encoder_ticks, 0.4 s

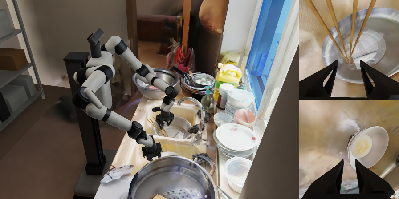R joints -20 94 -39 -112 -16 -3 -40, 384 -413 142, 26 1 -97, 94 24 25, 32. L joints -37 -5 -46 -69 -103 -87 -46, 415 -81 105, 2 -3 -100, 70 71 -1, 59. Camera 444 -1289 1143, -9 82 -56, 99 11 0
1823,3122,1606,771,1868,2017,1595,32,1625,1995,1524,1263,882,1061,1529,59

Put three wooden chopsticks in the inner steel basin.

1805,3043,1697,775,1625,1898,1527,90,1611,1967,1442,1359,665,1160,1818,61
